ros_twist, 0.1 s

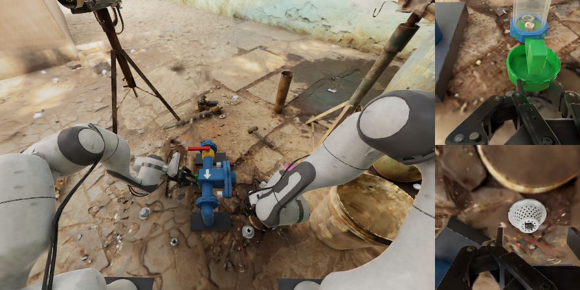R 281 -178 71, -24 25 -94, -71 -70 0, 76. L 537 132 24, 2 -83 -55, -100 -3 0, 35. Camera 60 -12 919, 64 1 -76, 1 -100 -1

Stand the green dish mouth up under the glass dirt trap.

right_twist: {linear: {x: 0.000, y: 0.000, z: 0.000}, angular: {x: 0.00, y: 0.00, z: 0.00}}
right_gripper: {position: 0.077}
left_twist: {linear: {x: 0.005, y: -0.084, z: -0.003}, angular: {x: 0.03, y: 0.04, z: -0.02}}
left_gripper: {position: 0.036}
